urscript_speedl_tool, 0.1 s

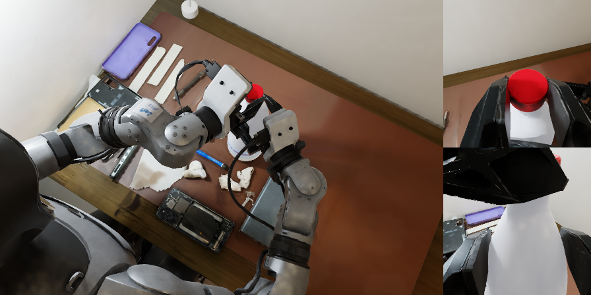R 57 559 265, -49 8 87, 87 0 49, 57. L 58 509 266, 69 34 63, 67 0 -74, 29. Camera 755, 1 95 32, 100 -1 0

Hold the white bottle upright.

speedl(in_tool([0.001, 0.009, -0.001, 0.18, 0.01, -0.04]), a=5) # right
rq_move(203) # right
speedl(in_tool([-0.003, 0.011, 0.004, -0.66, 0.02, 0.29]), a=5) # left
rq_move(255) # left
